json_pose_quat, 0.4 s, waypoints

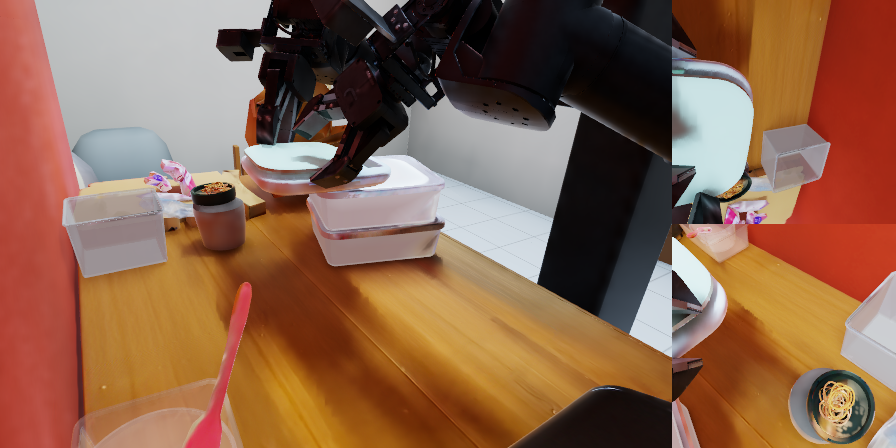R 458 -122 195, 39 35 -85, -63 -58 -52, 35. L 456 5 204, 55 -47 -69, -11 -86 49, 78. Camera 659 462 341, -42 -81 -41, -89 46 2
{"right": {"position": [0.458, -0.122, 0.195], "rotation": [0.246, -0.880, 0.389, -0.113], "gripper": 0.035}, "left": {"position": [0.456, 0.005, 0.204], "rotation": [0.261, 0.920, 0.021, 0.291], "gripper": 0.078}}

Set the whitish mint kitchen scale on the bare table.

{"right": {"position": [0.547, -0.067, 0.194], "rotation": [0.265, -0.900, 0.332, -0.100], "gripper": 0.033}, "left": {"position": [0.526, 0.040, 0.198], "rotation": [0.260, 0.913, 0.065, 0.306], "gripper": 0.075}}
